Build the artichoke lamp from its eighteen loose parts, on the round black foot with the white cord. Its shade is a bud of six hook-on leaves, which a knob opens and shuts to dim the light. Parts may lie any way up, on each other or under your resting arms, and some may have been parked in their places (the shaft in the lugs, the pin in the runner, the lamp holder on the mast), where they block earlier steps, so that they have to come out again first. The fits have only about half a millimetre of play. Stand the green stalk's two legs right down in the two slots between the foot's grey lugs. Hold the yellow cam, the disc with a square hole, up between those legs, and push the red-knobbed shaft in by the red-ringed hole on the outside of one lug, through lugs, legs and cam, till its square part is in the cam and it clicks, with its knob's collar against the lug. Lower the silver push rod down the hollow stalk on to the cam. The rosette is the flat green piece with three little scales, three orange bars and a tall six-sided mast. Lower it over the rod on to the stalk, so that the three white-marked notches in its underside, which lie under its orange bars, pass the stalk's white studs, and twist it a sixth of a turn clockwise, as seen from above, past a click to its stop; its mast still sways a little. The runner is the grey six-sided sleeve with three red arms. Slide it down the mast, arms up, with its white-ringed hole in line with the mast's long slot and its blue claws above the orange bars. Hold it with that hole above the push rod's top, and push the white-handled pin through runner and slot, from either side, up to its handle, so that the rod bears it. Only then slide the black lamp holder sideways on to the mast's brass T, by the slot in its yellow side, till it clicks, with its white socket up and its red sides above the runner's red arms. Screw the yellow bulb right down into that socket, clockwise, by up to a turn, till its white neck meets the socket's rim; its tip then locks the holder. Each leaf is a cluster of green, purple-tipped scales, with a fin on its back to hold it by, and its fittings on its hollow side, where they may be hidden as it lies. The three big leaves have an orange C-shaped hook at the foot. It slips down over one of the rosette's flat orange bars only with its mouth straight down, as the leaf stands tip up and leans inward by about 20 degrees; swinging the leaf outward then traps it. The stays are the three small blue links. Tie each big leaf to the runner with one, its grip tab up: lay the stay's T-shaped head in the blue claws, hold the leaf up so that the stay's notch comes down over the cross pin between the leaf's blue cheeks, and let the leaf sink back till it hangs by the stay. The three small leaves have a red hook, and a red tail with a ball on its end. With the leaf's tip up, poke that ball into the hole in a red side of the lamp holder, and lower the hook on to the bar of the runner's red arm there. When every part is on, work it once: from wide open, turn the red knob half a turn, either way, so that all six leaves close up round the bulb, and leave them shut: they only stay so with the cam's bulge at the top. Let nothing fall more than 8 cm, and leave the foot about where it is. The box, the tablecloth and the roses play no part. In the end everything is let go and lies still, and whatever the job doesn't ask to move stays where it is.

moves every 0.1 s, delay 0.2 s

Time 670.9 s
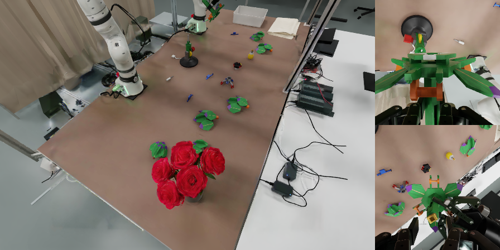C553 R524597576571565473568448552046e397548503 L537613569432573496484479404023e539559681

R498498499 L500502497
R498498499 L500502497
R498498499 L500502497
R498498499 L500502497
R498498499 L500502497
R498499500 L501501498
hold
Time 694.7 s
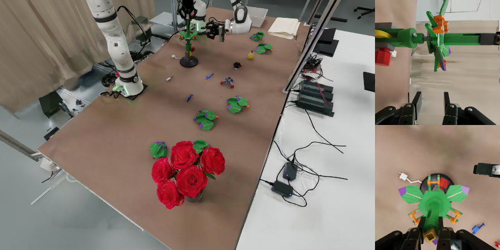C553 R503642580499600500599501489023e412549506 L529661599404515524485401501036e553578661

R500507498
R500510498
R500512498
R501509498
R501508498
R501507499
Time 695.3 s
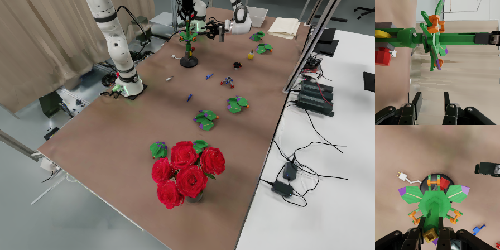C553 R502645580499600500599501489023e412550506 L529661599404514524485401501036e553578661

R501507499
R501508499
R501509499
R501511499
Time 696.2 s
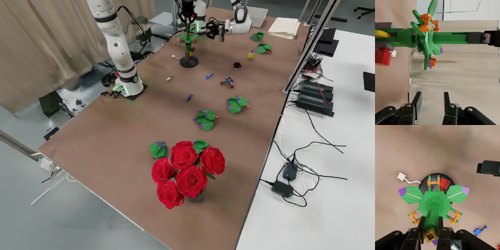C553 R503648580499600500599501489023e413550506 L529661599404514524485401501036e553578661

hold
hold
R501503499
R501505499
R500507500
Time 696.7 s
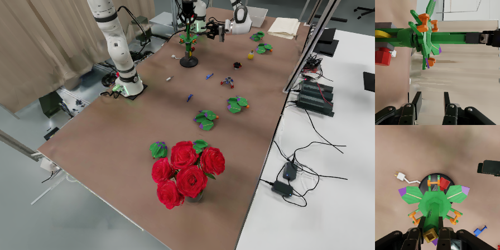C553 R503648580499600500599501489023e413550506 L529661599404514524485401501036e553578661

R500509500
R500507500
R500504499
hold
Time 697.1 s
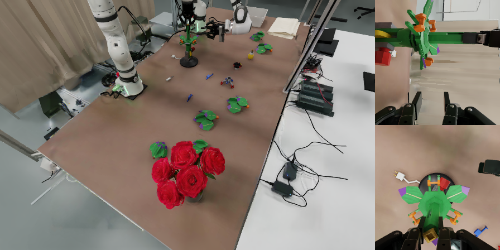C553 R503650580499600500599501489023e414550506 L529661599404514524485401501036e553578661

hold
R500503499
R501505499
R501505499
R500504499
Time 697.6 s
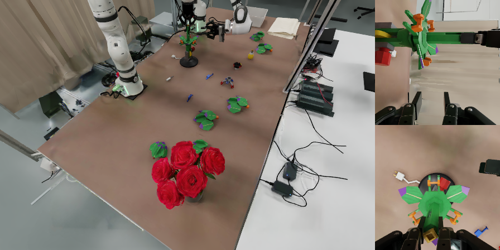C553 R503651580499600500599501489023e414550507 L529661599404514524485401501036e553578661

R500503499
R500503499
R500503499
R500503499
R500503499
R500503499
R500503499
R500503499
R500503499
R500503500
R500503499
R500502500
R500500500
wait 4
R500501500499507500490
R500501500499514501490
R500501500499520501490
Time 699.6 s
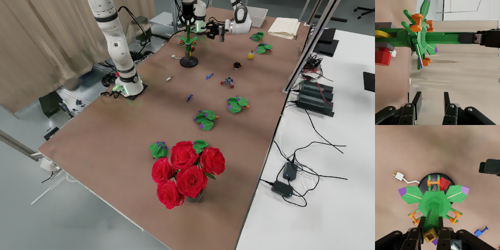C553 R503651580500600499599500485023e414550507 L529661599404514524485401501036e553578661

R500501500500522501490
R500501500500522501490
R500501500500522501490
R500501500500523501490
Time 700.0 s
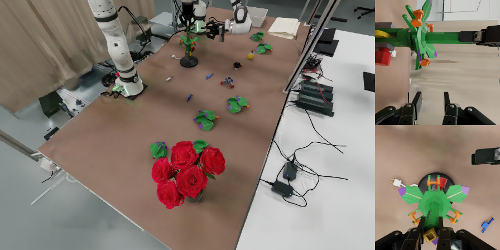C553 R503651580500600499594500466023e414550507 L529661599404514524485401501036e553578661

R500501500500523501490
R500501500500523501490
R499501501500523501490
R499501501500523501490
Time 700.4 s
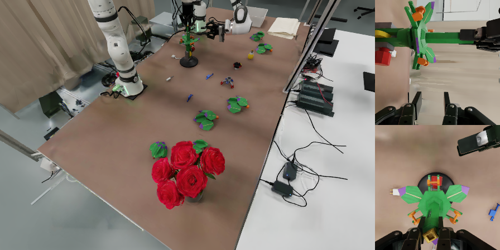C553 R503651580500600499583500444023e414550507 L529661599404514524485401501036e553578661

R500501500501523501490
R500501500501523501490
R499501500501523501490
R499501501501524501490
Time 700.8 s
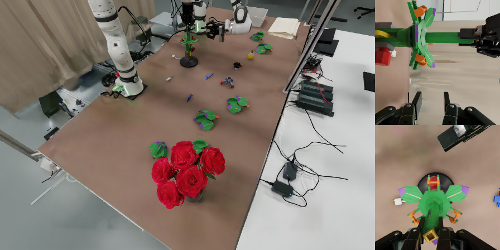C553 R503651580500600499567500426023e414550507 L529661599404514524485401501036e553578661

R499501501501524501490
R499501500501523501490
R499501500501523501490
R499501500501516501490
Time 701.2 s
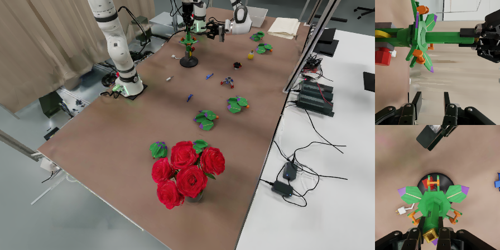C553 R503651580500600499543499410023e414550507 L529661599404514524485401501036e553578661

R498501500501509501490
R498501500501504501490
R498501500501503501490
R498501500501503501490
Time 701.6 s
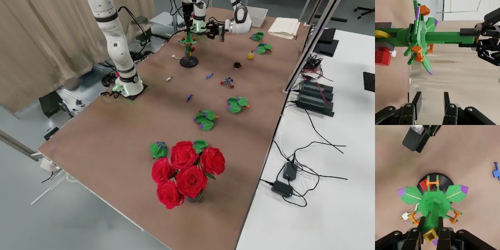C553 R503651580500600499536499407023e414550507 L529661599404514524485401501036e553578661

R498501500501503501490
R498501500
R498501500
R498501500
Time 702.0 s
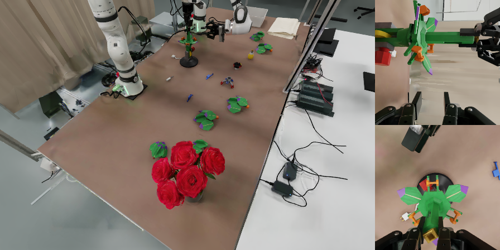C553 R503651580500600499535499406023e414550507 L529661599404514524485401501036e553578661

R498501500
R498501500
R498501500
R498501500
R499501500
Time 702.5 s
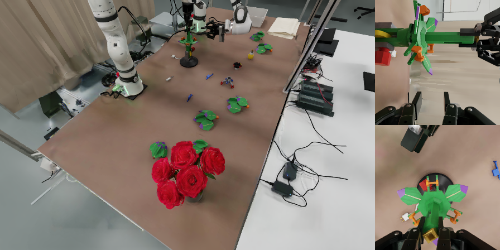C553 R503651580500600499534499406023e414550507 L529661599404514524485401501036e553578661

R500500500500500500490
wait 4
R500500500500500500515
R500500500500500500515
R500500500500500500515
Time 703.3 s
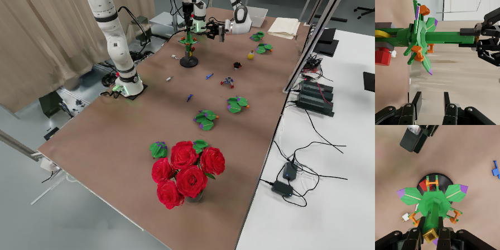C553 R503651580500600499533500406023e414550507 L529661599404514524485401501036e553578661

R500499501500499500508
R501495503
R501493505
R501493505
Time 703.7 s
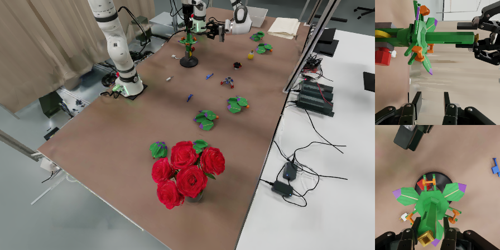C553 R503653579499600499532499405038e414550507 L529661599404514524485401501036e553578661

R501493505
R501493505
R501493504
R501493504
R502493503
R502493502
R502494502
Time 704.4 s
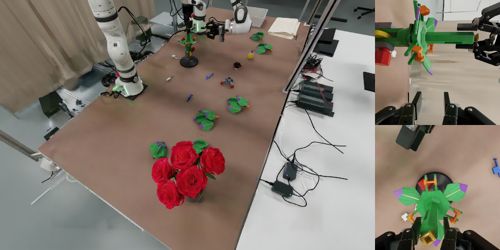C553 R503652579500600499532500405038e414550507 L529661599404514524485401501036e553578661

R502494502
R502494502
R501494502
R501494502
R501494502
R502494502
R502494502
R501495501
R500496501
R500496501
R500496500
R500496500
R500496500
R500496500
R500496500
R500496500
R500497500
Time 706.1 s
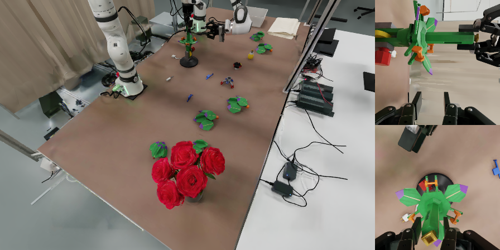C553 R503652580500600500532500405038e414550507 L529661599404514524485401501036e553578661

R499498499
R498499499
R498499499
R498499499
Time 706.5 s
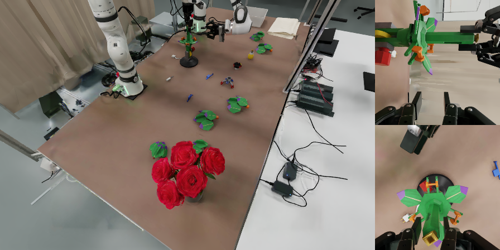C553 R503651580500600500533500406038e414550507 L529661599404514524485401501036e553578661

R498499499
R498499499
R498499499
R498499499
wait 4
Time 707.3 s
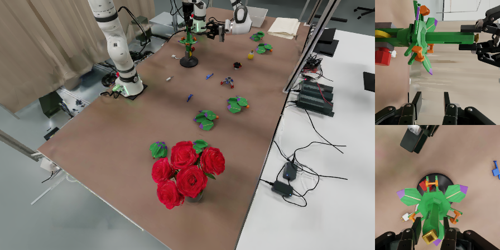C553 R503651580500600499533500406038e414550507 L529661599404514524485401501036e553578661

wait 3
R500493499
R501485499
R501473498
R501463496
R499452486
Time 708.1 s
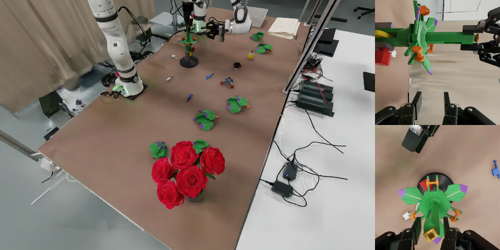C553 R503647580499600499534499406038e413550506 L529661599404514524485401501036e553578661

R498444476
R491450455499498501500
R485460440498495502500
R478496433496491505500
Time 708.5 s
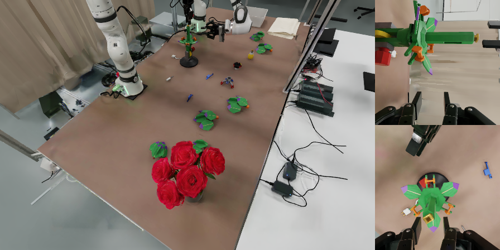C553 R503634575499600497535497406038e409549505 L529661599404514524485401501036e553578661

R474529432494488507500
R469559437493487509500
R467574441493486509500
R466576442493484509500
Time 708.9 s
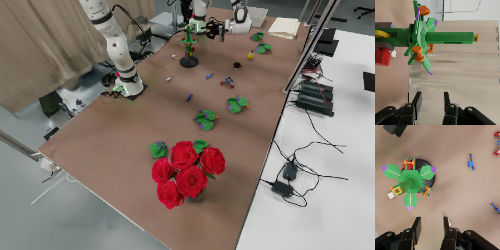C553 R497635556492599490546494412038e402548502 L529661599404514524485401501036e553578661

R466573441493483507500
R463569441493483507500
R460566442494482507500
R459564446495483507500
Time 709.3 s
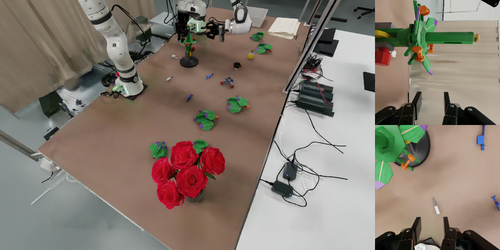C553 R487659541481596480561496421038e402548501 L529661599404514524485401501036e553578661

R459563449496484506500
R465561461497487504500
R471561472498490502500
R479558484499494500500
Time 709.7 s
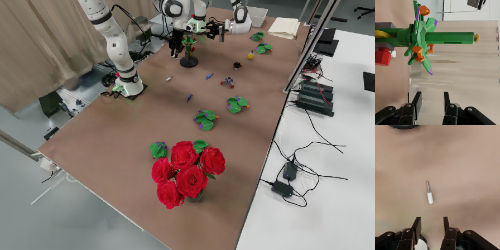C553 R473680527475593472574500433038e403548501 L529661599404514524485401501036e553578661

R484557494500496499500
R488550500
R490544502
R492535502
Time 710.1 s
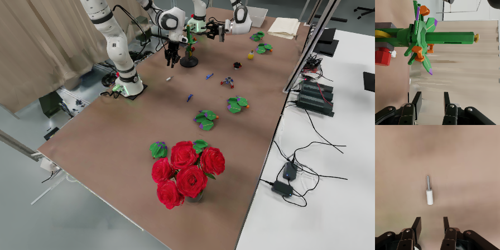C553 R468693525476593471577500437038e407548502 L529661599404514524485401501036e553578661

R493528502
R495519501
R497512500
R499508499
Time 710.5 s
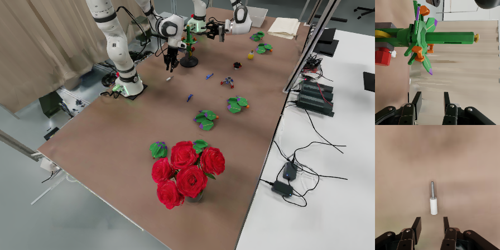C553 R465701526475592471578501437038e413549504 L529661599404514524485401501036e553578661

R499506498
R500506498
R499506498
R499506498
R499506498
R499506498
R499506498
R499505498
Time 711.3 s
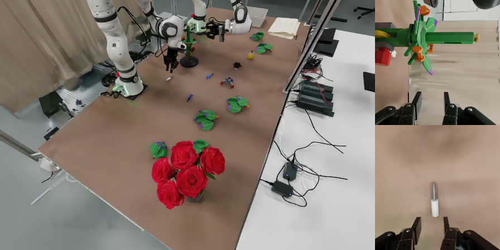C553 R465702526476593471578500437038e414550504 L529661599404514524485401501036e553578661

R499504498
R500502498
R501501498
R501501499
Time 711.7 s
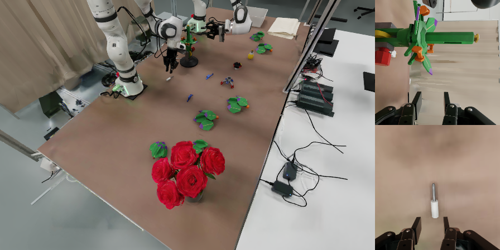C553 R465703526477593471577499437038e414550504 L529661599404514524485401501036e553578661

hold
hold
hold
hold
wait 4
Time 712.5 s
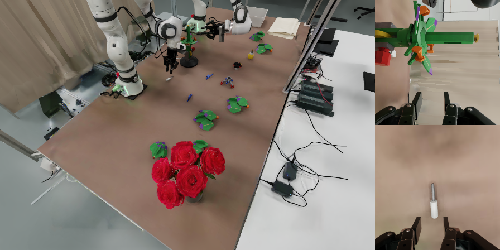C553 R465703525477593471577499437038e414550504 L529661599404514524485401501036e553578661

R499508497
R497516495
R495522493
R494524493501500501500
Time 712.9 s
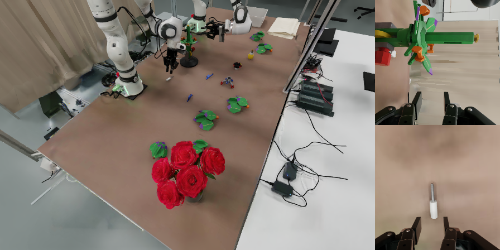C553 R465704525478593470577498437038e416550504 L529661599404514524485401501036e553578661

R495520494
R496516495
R498513495
R499510495
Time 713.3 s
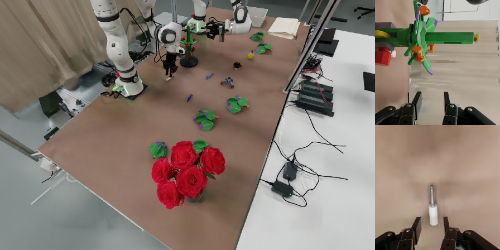C553 R463711523477593471578499437038e420551505 L529661599404514524485401501036e553578661

R500507496
R500506496
R500507495
R499508494
